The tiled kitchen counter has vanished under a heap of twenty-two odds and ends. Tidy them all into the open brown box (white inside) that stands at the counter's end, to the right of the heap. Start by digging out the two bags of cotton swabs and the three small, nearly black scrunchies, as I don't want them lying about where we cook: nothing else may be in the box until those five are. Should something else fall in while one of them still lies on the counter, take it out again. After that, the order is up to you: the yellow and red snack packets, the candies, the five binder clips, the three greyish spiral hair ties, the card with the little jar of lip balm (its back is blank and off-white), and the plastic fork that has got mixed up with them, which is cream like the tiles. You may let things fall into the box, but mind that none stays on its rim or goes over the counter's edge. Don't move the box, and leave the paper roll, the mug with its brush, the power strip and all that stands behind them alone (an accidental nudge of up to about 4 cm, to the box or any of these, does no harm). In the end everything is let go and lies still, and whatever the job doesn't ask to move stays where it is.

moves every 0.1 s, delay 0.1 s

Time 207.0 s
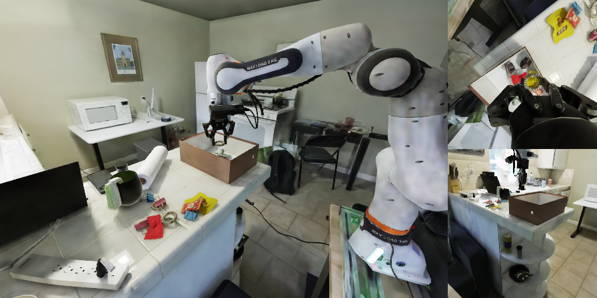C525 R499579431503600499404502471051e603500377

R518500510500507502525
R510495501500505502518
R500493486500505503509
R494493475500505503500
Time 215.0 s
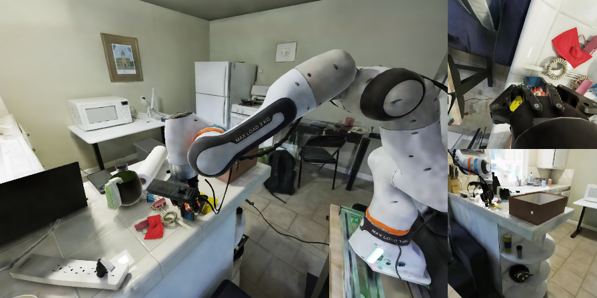C525 R474617362501600499406501534040e586511360

R499496486
R499480484
R498463485
R498442490
R501427495
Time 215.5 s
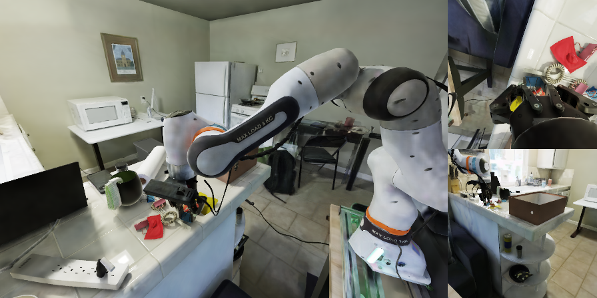C525 R472614359500600499406500534040e587511359

R504419500500498499490
R506418503500494499490
R511432516500490499490
R515446528500487498490
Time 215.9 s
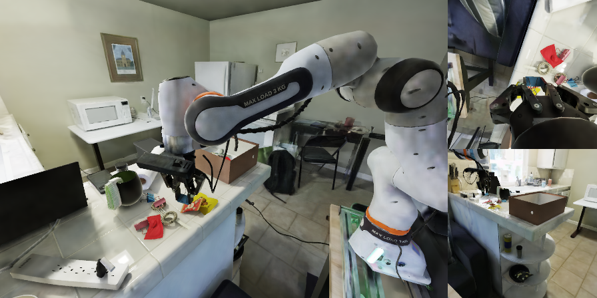C525 R472593358499600498405499532040e591507359

R519465541501485498490
R521477547501485498490
R523485549501484498490
R526488547500483498490
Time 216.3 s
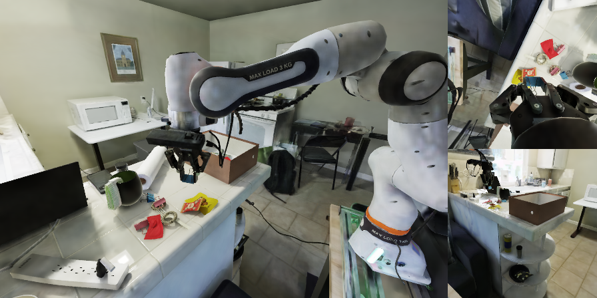C525 R475583367499600498402499521040e595504361

R529489546500483498490
R531488545500483498490
R531487544500482498490
R532487543500482499490
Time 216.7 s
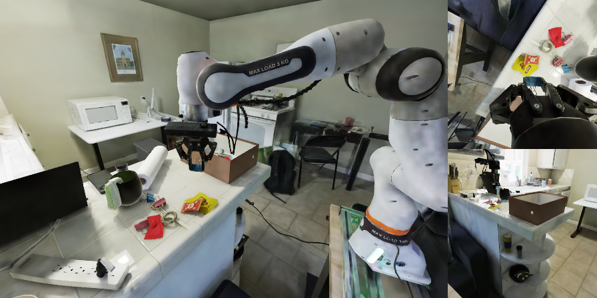C525 R480581383499600499400499505040e598502365

R532487543500482499490
R531487543500482499490
R531488544500481499490
R530489544500481499490
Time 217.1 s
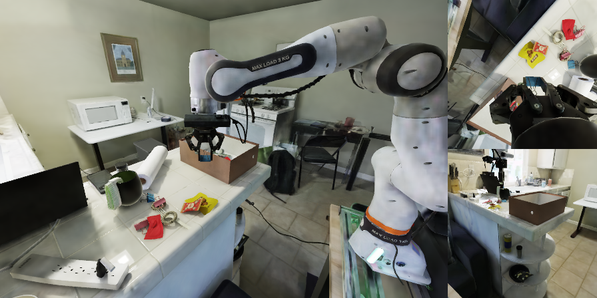C525 R486578396499600499401499488040e602499368

R530491544500482499490
R530493543500482499490
R529495542500483499490
R529497542500483499490
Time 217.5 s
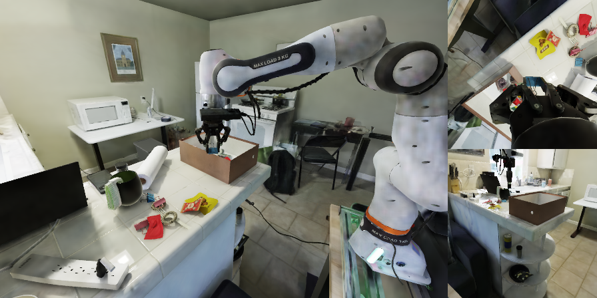C525 R492577409500600499403499474040e605498371

R528498542500483499490
R527499543500484499490
R526501543500485500490
R525502543500485500490
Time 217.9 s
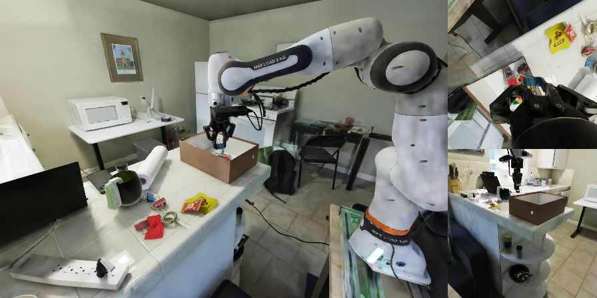C525 R499578424501600499409501459040e607498374

R522503538500487500525
R518503534500488501525
R511500522500492501525
R505497512500494502517
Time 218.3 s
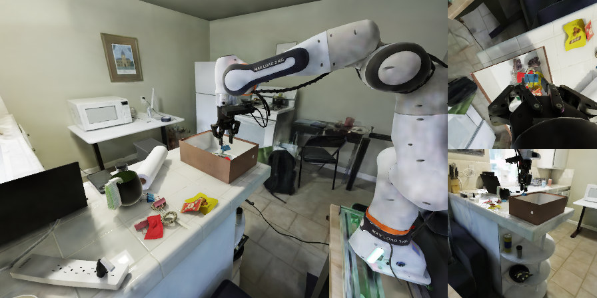C525 R506580435503600499414501449051e608498376

R496497495500493502508
R490497482500491502500
R484497469500488502500
R481497460500486501500
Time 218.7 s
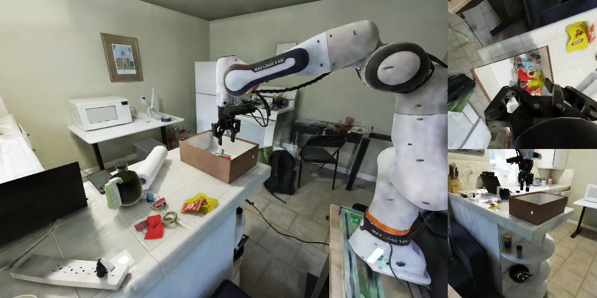C525 R505580434502600498417501444064e608498376

R479498457500483501500
R480498458501482501500
R481500460501481501500
R481501462501480501500
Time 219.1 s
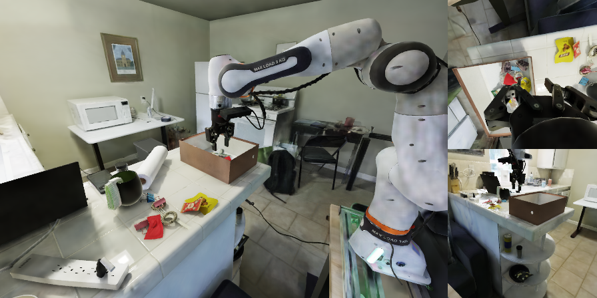C525 R499580420502600498426500433064e607498374

R480504463501479501500
R479506464501479501500
R478509464502479501500
R477511465502478501500
